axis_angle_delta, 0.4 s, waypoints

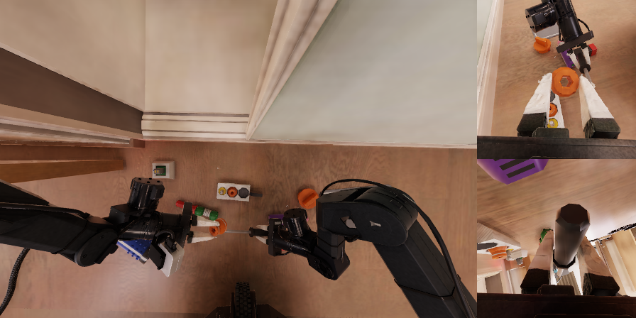R 66 -66 80, -18 65 -74, -94 10 32, 25. L 165 77 244, -25 -91 -32, -95 30 -13, 28. Camera 357 7 605, -3 0 -100, -1 -100 0

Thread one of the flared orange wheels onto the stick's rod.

right position: 1.0 1.1 1.8; rotation: 0.96 -0.22 0.19 11.4; gripper: 0.0
left position: -3.9 2.2 3.7; rotation: -0.97 -0.09 -0.23 9.4; gripper: 0.0
